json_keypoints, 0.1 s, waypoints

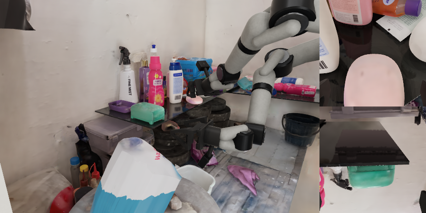R 422 267 283, 100 9 0, -9 100 0, 89. L 517 -3 331, 75 -43 -51, -50 -86 -1, 81. Camera 62 841 574, 58 -75 -31, -79 -61 0
{"right": {"points": [302.9, 256.8, 282.6, 427.3, 212.9, 282.6, 417.7, 321.8, 283.0]}, "left": {"points": [427.0, 48.4, 391.5, 491.1, -47.0, 330.1, 542.1, 40.7, 331.0]}}

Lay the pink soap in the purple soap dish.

{"right": {"points": [302.8, 257.3, 282.8, 427.3, 213.4, 282.6, 417.4, 323.0, 283.0]}, "left": {"points": [431.8, 46.9, 386.6, 495.9, -48.8, 325.8, 546.9, 38.8, 326.2]}}
